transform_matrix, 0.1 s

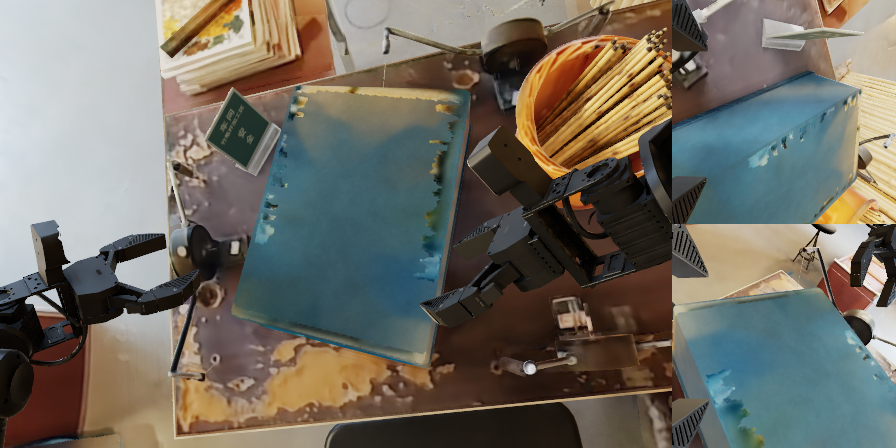R 368 -47 222, -10 70 -71, 66 -49 -57, 105. L 478 317 166, 34 -68 -65, -68 -66 33, 107. Camera 298 -46 870, 25 17 -95, -13 -97 -21
right matrix: 0.748 0.657 -0.098 0.368 0.523 -0.491 0.697 -0.047 0.410 -0.573 -0.710 0.222; gripper: 0.105
left matrix: 0.654 -0.676 0.341 0.478 -0.328 -0.659 -0.677 0.317 0.682 0.331 -0.652 0.166; gripper: 0.107

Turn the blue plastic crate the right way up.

right matrix: 0.762 0.640 -0.095 0.360 0.517 -0.514 0.685 -0.041 0.390 -0.571 -0.723 0.215; gripper: 0.104
left matrix: 0.648 -0.709 0.277 0.453 -0.387 -0.620 -0.682 0.317 0.656 0.335 -0.677 0.162
